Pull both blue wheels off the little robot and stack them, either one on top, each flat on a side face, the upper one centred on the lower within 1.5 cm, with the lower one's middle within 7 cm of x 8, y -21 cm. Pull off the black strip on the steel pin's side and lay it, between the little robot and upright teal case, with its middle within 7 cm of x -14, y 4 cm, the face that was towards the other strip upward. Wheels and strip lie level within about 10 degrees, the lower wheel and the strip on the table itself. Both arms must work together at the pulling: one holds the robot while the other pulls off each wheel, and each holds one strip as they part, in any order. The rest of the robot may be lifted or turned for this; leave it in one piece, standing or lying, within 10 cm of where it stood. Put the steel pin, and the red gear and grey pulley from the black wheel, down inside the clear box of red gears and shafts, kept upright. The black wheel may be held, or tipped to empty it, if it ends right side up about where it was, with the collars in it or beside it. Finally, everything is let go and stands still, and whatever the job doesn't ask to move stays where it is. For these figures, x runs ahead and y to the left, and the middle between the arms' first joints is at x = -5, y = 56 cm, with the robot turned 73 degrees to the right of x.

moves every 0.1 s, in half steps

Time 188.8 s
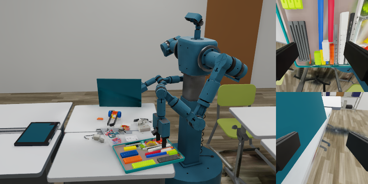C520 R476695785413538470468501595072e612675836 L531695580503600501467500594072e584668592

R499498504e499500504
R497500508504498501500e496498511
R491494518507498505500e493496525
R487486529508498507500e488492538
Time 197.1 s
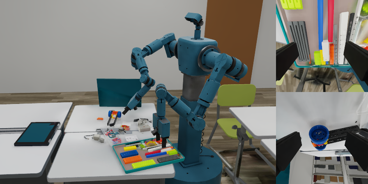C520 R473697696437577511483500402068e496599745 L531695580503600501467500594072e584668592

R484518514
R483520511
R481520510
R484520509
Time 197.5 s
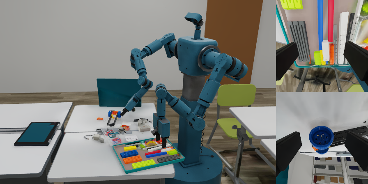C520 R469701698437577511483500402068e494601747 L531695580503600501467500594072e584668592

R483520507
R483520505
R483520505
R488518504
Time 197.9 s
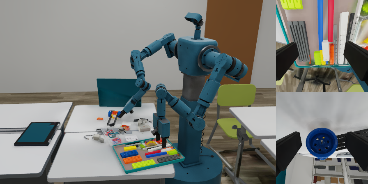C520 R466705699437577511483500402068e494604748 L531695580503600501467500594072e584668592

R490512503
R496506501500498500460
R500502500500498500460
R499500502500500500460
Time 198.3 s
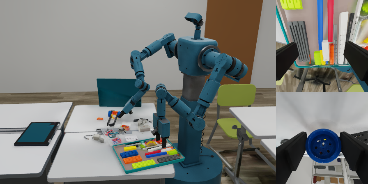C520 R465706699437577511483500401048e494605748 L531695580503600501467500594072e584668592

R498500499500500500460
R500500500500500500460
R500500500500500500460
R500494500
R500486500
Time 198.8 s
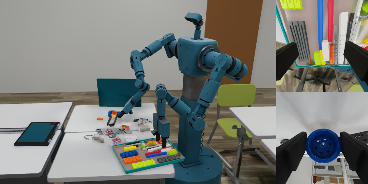C520 R465706699437577510483500401048e494604748 L531695580503600501467500594072e584668592

R499472496
R502462490500496500490
R504452476498490499490
R506446466496488499490
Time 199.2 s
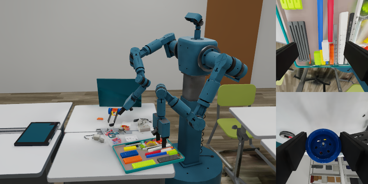C520 R466697696437577507488499401048e493598749 L531695580503600501467500594072e584668592

R510446455494484498490
R511444445495480496490
R513444441495478496490
R514444439494480498490e510444491
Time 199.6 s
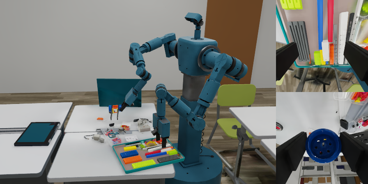C520 R468686684439579495503496400048e492589749 L531695580503600501467500594072e584668592

R515444442494480498490e514442490
R515442440494478498490
R513444441495478496490
R513446441495478496490
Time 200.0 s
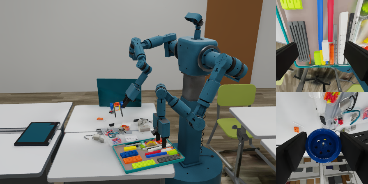C520 R472674671443580482520492402048e494579748 L531695580503600501467500594072e584668592

R513444441494480498490e517448495
R515444440492480497490e520444492
R512450449494482498490
R509456457496484499490
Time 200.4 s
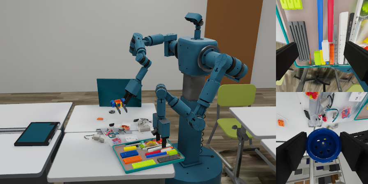C520 R475663660449581470534488407048e497571747 L531695580503600501467500594072e584668592

R506472470498490499490
R503480480499494497490e517468493
R502490490e515470495
R494492498
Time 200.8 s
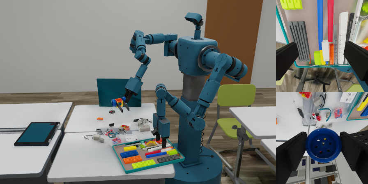C520 R476660656452581467538486409048e499566747 L531695580503600501467500594072e584668592

hold
hold
L486488503502502507495
L472474507503506514495
L454458511506510525493
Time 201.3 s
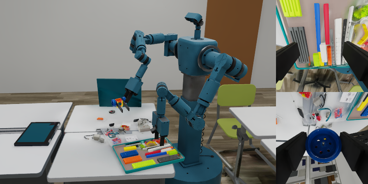C520 R476660656452581467538486409048e499566746 L527691581495600503470496595067e583667592

L440446514509512533494
L440442514509512533492
L439442516509514533494
L437442516509514533492
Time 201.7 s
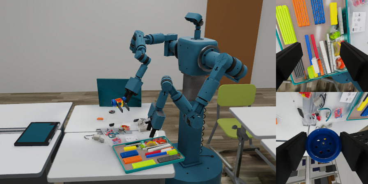C520 R476660656452581467538486409048e499566746 L513679584471595512483483597058e580665592

L437440516509512533494
L437440516509512535492
L440442514509512533494
L454456511508510526500e486494516
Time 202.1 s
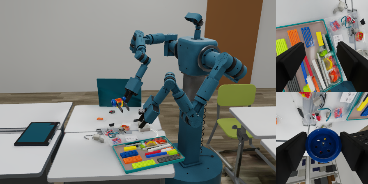C520 R476660656452581467538486409048e499566746 L500666588449583522498474596050e578663592

L468468507506508519500e487496519
L483482507478542520500
L497496501449574524500
L503502497441582523500
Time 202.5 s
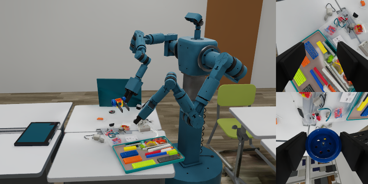C520 R476660656452581467538486409048e499566746 L496663589445579525539498592049e581662586

L503502499441582523500
L502502494442582526500
L503504497442582524500
L503504497441582523500
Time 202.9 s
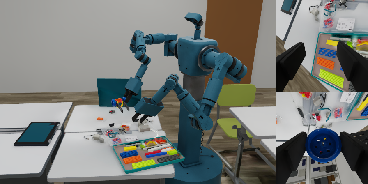C520 R476660656452581467538486409048e499566746 L496663589445580525580543541049e588658572

L501502496441582523500
L501502496467544514500
L503502497495506502500
hold
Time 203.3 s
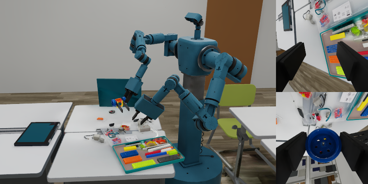C520 R476660656452581467538486409048e499566746 L496663589445580524583555507049e592655565

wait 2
L499502504500502500500e499500502
L499506515502508501500e500506506
L498510529507514505500e504514512
L495512543509520510500e510524519
L496516554510524512500e512530526
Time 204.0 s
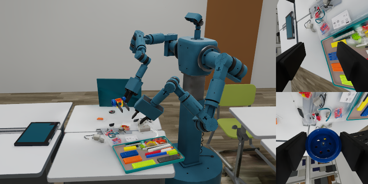C520 R476660656452581467538486409048e499566746 L495665596444575535580560500049e593659568

L495516562512526515500e514534533
L495514566514528520500e516538538
L496510569517528523500e521542542
L496506569518526526500e522542544
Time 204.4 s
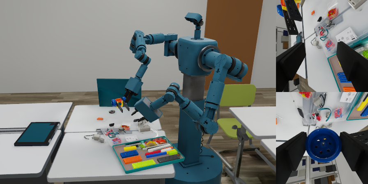C520 R476660656452581467538486409048e499566746 L494667611442560555568573491049e597667576

L495500566519522530500e527544550
L497496556519518535500e530542551
L498492548519514537500e532540552
L499490538519508535500e532538554
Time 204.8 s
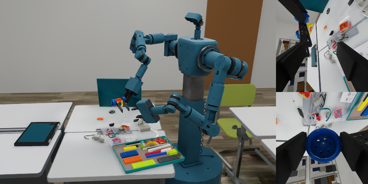C520 R476660656452581467538486409048e499566746 L493665623437535570544590495049e603676587

L497486526518502534500e532534554
L496490516514498533500e532530552
L496492505514494531500e531528549
L497496497511490527500e532524546
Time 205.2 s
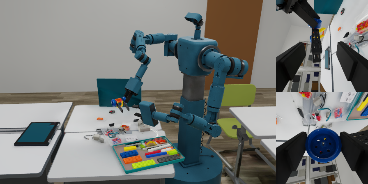C520 R476660656452581467538486409048e499566746 L492662625430510570520598505049e610682598

L499496491508488524500e529520542
L500498489508488520500e525516537
L500500487507488515500e521512529
L502502490505492510500e515508523
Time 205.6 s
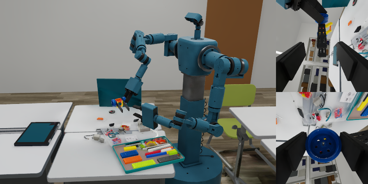C520 R476660656452581467538486409048e499566746 L492661623423496564505599512049e615685605

L500502494502496505500e506504513
Le503502503
hold
hold
